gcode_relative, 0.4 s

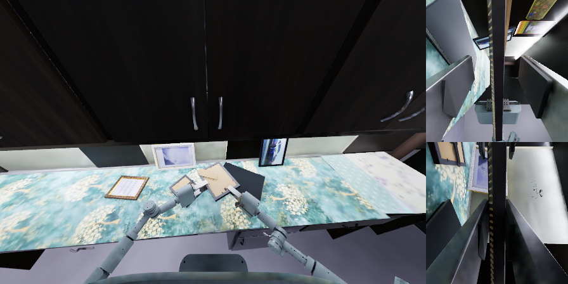R 496 -100 175, 71 70 -2, 1 1 100, 14. L 522 48 173, 53 -85 -1, 0 0 100, 51. Base. Camera 119 0 858, 77 0 -64, 0 -100 0

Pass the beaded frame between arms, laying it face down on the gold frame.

T1 G91 G1 X0.0 Y0.0 Z0.0 A0.0 B0.0 C0.0 S0.0
T2 G91 G1 X1.6 Y-3.2 Z-1.9 A0.2 B0.0 C0.0 S43.7
